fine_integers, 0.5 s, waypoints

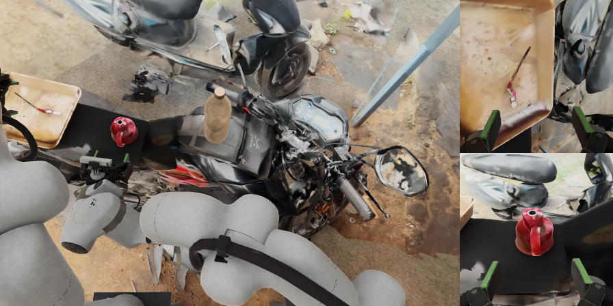R 495 356 946, 93 -4 -38, -8 -99 -7, 91. L 657 663 1029, 62 -5 -78, 76 -19 62, 90. Camera 72 1 1928, 40 -3 -92, -1 -100 2
49478,35557,94599,-25874,1636,-17438,9080,65661,66312,102911,20224,16312,6577,9023

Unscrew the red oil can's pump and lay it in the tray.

49363,35643,94598,-25869,1616,-17428,9066,64329,65351,103010,20436,16456,5991,9077
